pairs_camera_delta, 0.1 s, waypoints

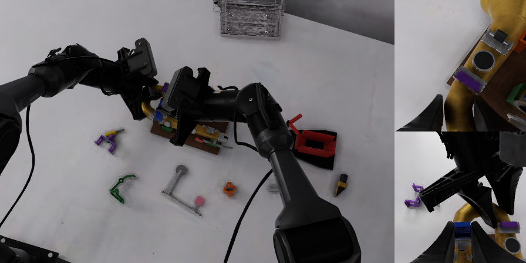R -65 -52 844, -75 -5 66, 33 -88 32, 13. L -97 -94 927, 58 11 80, 26 91 -32, 28. Camera 899, 0 -34 -94

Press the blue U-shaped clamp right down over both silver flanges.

R: position x=-3 y=+2 z=+6 rotation rx=+0.0 ry=+0.0 rz=-0.4 grip=-13 | L: position x=+7 y=+2 z=-1 rotation rx=-0.1 ry=+0.0 rz=-0.3 grip=-28
